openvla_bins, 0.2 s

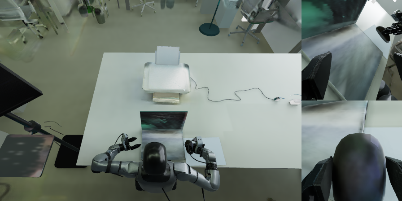R 290 332 1110, -43 -8 90, 90 6 44, 64. L -95 294 1059, 89 -23 39, 44 29 -85, 79. Camera 1204, -1 -51 -86

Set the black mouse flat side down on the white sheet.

136 130 129 124 138 126 73 128 128 128 128 128 128 255
